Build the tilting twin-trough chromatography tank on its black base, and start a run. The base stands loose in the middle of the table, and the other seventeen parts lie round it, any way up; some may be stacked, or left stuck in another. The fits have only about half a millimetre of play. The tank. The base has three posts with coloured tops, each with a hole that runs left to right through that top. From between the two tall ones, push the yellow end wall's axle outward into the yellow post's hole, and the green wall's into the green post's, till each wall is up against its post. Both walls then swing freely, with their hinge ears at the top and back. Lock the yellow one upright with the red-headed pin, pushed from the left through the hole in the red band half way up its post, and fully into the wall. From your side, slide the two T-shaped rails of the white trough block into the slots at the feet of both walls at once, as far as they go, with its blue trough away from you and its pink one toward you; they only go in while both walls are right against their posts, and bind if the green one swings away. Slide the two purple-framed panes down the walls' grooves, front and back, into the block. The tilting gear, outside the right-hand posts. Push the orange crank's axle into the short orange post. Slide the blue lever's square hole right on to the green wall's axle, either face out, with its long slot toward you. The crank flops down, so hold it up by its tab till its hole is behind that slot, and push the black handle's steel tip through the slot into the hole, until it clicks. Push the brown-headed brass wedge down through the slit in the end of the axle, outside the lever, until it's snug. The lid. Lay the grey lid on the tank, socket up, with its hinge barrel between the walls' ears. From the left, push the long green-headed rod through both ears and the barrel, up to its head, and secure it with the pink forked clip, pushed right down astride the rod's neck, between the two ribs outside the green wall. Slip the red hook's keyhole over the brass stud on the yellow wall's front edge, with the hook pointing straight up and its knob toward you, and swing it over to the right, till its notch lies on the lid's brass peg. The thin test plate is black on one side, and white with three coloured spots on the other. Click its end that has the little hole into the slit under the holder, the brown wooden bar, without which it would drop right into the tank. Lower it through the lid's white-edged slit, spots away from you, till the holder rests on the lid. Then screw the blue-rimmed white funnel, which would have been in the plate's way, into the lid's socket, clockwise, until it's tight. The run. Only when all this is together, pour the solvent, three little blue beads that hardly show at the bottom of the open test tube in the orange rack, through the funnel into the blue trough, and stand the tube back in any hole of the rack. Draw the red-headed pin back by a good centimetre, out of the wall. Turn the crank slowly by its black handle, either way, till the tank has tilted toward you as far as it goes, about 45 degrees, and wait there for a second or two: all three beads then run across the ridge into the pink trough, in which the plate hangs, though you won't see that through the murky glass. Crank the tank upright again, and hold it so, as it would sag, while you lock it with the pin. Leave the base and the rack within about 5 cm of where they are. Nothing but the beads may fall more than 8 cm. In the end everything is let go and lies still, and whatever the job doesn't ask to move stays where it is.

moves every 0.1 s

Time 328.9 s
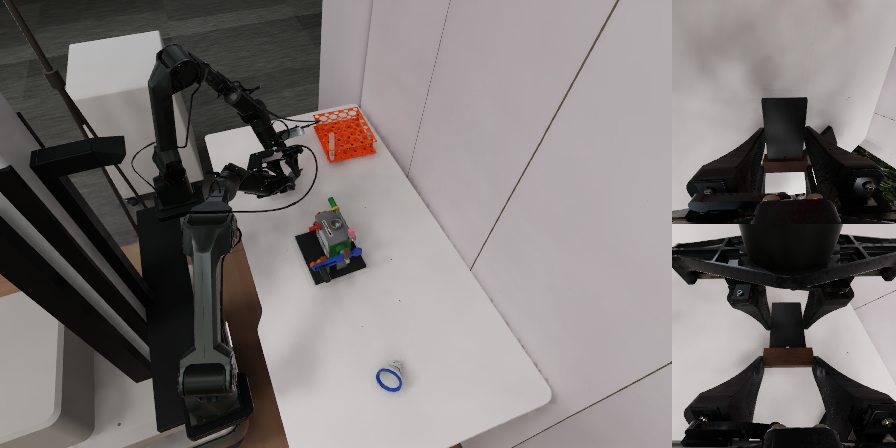C551 R464721466551570550586452480061 L468725477539588473587455480049

L497499488
L497499491
L498499492498502500490
L498500493
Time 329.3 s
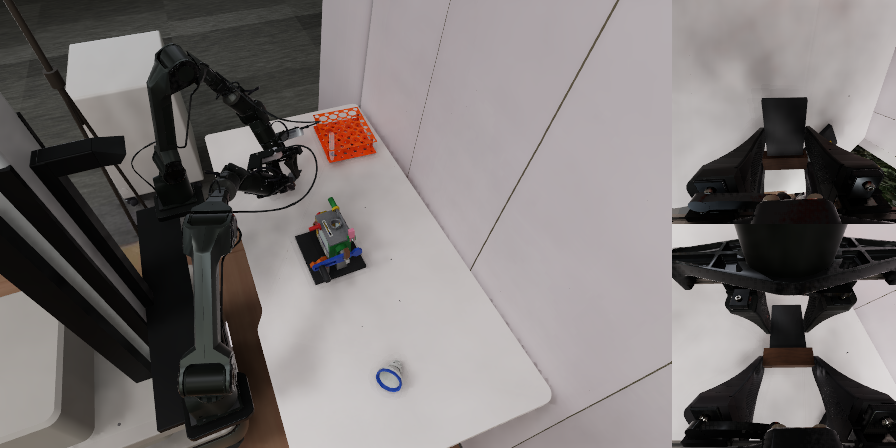C551 R464721466551570550586452480061 L467724476540588472587455481049

L498500494
L498500494
L498499495
L498500496
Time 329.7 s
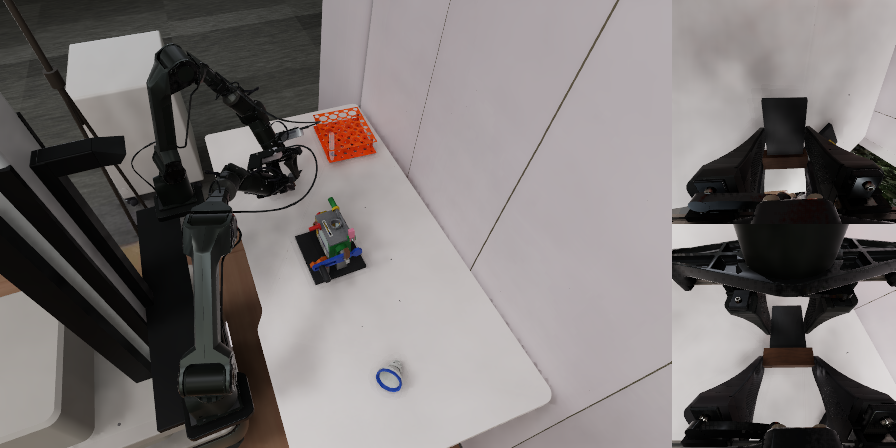C551 R464721466551570550586452480061 L467724476540587472587454480049

L498500496
L498500496
L499500496
L499500496
L499500496
L499500496
L499500497
L499500497
L499500497
L499500497
L499500497499501500514
L499500498499501500512
L499500498499501500510
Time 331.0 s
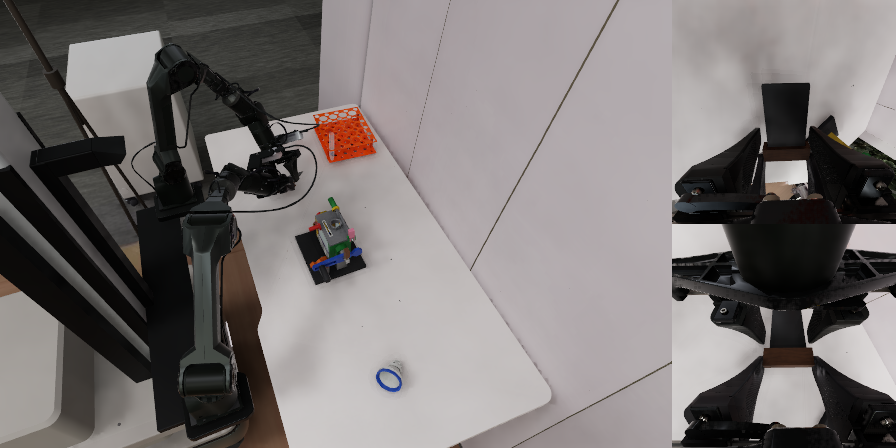C551 R463721466551570550585452480061 L466724471537586466586454479060

L504500509503498499500
L506501516506496499500
L506501516506496499500
L501492516504496499500
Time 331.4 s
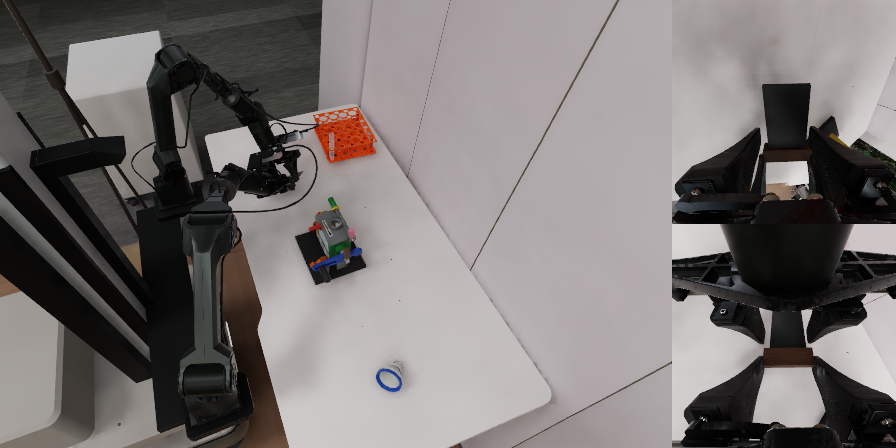C551 R464721466551570550586452480061 L466724473538587468587454479060

L495482515502498499500
L494484510
L495491504
L497497500
